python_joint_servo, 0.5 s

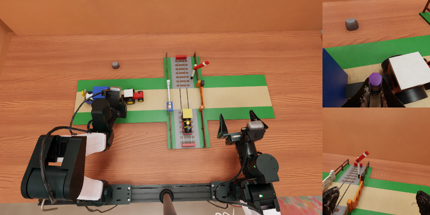R joints 7 2 0 -2 1 -2, 245 -226 183, 99 9 -5, 9 -99 5, 96. L joints -4 98 23 44 6 3, 382 205 45, 84 -17 -51, -19 -98 1, 14. Camera 61 35 795, 34 -1 -94, -3 -100 0
right.servo_j([0.115, 0.027, 0.006, -0.030, 0.011, -0.043])
right.gripper.move(0.096)
left.servo_j([-0.074, 1.704, 0.394, 0.772, 0.108, 0.057])
left.gripper.move(0.014)

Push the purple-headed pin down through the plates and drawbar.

right.servo_j([0.051, 0.068, 0.044, -0.066, -0.027, -0.054])
left.servo_j([-0.074, 1.707, 0.405, 0.765, 0.108, 0.057])
left.gripper.move(0.027)
